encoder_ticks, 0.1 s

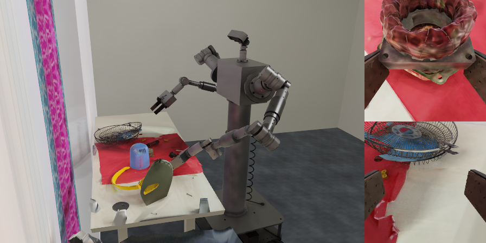R joints 61 -105 -68 -133 31 55 -11, 372 -436 164, 78 1 -63, 3 -100 1, 78. L joints 45 55 -6 -104 15 29 -90, 475 164 39, 54 -54 -64, -71 -70 -2, 71. Camera 940 1674 876, -32 -88 -34, -94 34 0
2747,858,1269,531,2406,2677,1923,78,2561,2669,1976,866,2222,2382,1024,71

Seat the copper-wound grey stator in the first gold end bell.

2742,858,1266,535,2407,2669,1920,78,2557,2670,1981,867,2214,2386,1025,31
